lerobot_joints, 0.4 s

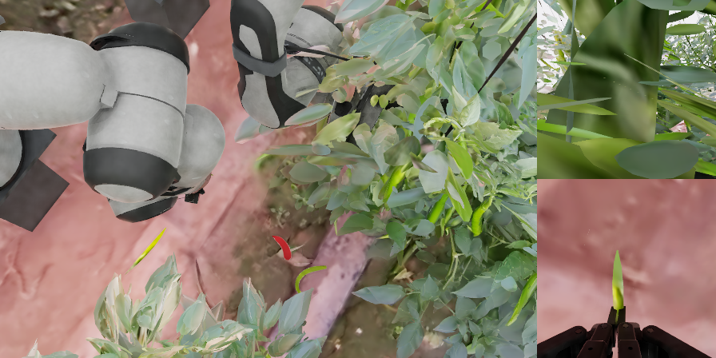R joints 29 80 -3 -124 -34 209 -146, 248 -30 24, -9 20 -97, -41 88 22, 4. L joints -27 34 8 -135 157 96 -156, 662 146 490, 99 4 11, 8 -91 -41, 9. Camera 566 -231 1431, -13 19 -97, 82 57 0
{"right_j1.pos": 29.3, "right_j2.pos": 79.6, "right_j3.pos": -3.0, "right_j4.pos": -123.7, "right_j5.pos": -33.8, "right_j6.pos": 209.1, "right_j7.pos": -146.0, "right_grip.pos": 5, "left_j1.pos": -27.2, "left_j2.pos": 34.1, "left_j3.pos": 8.2, "left_j4.pos": -135.1, "left_j5.pos": 156.7, "left_j6.pos": 95.8, "left_j7.pos": -156.1, "left_grip.pos": 10}

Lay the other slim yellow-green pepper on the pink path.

{"right_j1.pos": 29.0, "right_j2.pos": 79.9, "right_j3.pos": -2.8, "right_j4.pos": -123.9, "right_j5.pos": -33.9, "right_j6.pos": 210.7, "right_j7.pos": -146.0, "right_grip.pos": 28, "left_j1.pos": -26.5, "left_j2.pos": 33.2, "left_j3.pos": 8.8, "left_j4.pos": -134.9, "left_j5.pos": 158.5, "left_j6.pos": 98.5, "left_j7.pos": -156.5, "left_grip.pos": 0}
